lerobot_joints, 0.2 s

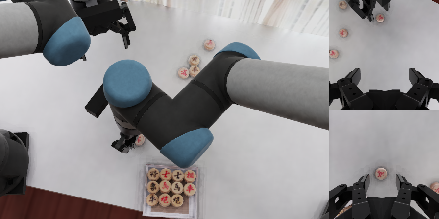R joints -194 -74 122 -138 -90 -10, 130 91 47, 1 -1 -100, 94 -35 1, 48. L joints -150 -99 135 -120 -109 105, 270 195 128, -29 -17 -94, -51 86 0, 84. Camera -117 -23 958, 32 7 -94, 22 -98 0
{"right_j1.pos": -193.9, "right_j2.pos": -73.8, "right_j3.pos": 122.2, "right_j4.pos": -138.1, "right_j5.pos": -90.4, "right_j6.pos": -10.1, "right_grip.pos": 57, "left_j1.pos": -149.6, "left_j2.pos": -99.1, "left_j3.pos": 135.1, "left_j4.pos": -120.5, "left_j5.pos": -109.0, "left_j6.pos": 105.4, "left_grip.pos": 99}

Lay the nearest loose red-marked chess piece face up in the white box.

{"right_j1.pos": -193.6, "right_j2.pos": -72.7, "right_j3.pos": 122.8, "right_j4.pos": -139.9, "right_j5.pos": -90.4, "right_j6.pos": -9.8, "right_grip.pos": 57, "left_j1.pos": -149.6, "left_j2.pos": -99.1, "left_j3.pos": 135.1, "left_j4.pos": -120.5, "left_j5.pos": -109.0, "left_j6.pos": 105.3, "left_grip.pos": 99}
